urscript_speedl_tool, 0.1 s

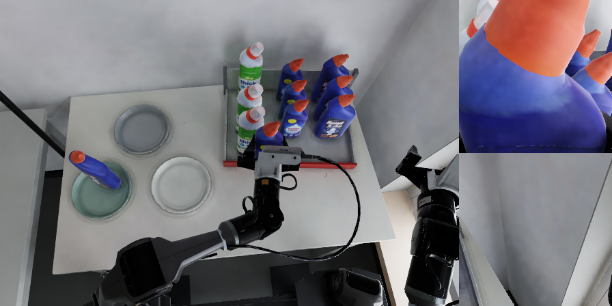R 426 629 244, 40 46 79, 89 0 -45, 93. L 98 731 339, 10 24 97, 99 -6 -9, 68. Camera 974, 0 92 39, 100 0 0

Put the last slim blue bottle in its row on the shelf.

speedl(in_tool([0.000, 0.000, 0.000, 0.00, 0.00, 0.00]), a=5) # right
rq_move(0) # right
speedl(in_tool([-0.023, 0.112, 0.086, 0.15, 0.01, -0.05]), a=5) # left
rq_move(132) # left
